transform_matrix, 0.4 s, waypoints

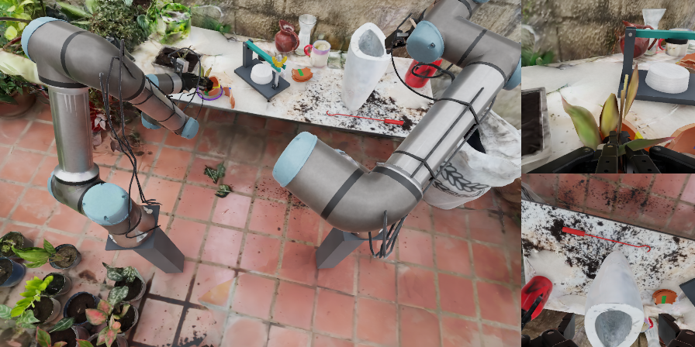R 370 -475 391, 49 -4 -87, 0 100 -4, 88. L 600 170 81, 65 -55 -52, -64 -77 0, 5. Camera -355 -7 947, 49 -4 -87, -4 -100 2
right matrix: -0.871 -0.003 0.491 0.370 -0.024 0.999 -0.036 -0.475 -0.490 -0.043 -0.871 0.391; gripper: 0.088
left matrix: 0.399 -0.643 0.653 0.600 -0.338 -0.766 -0.548 0.170 0.853 -0.002 -0.523 0.081; gripper: 0.005

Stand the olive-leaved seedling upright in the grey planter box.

left matrix: 0.398 -0.643 0.654 0.608 -0.338 -0.765 -0.548 0.164 0.853 -0.002 -0.522 0.078
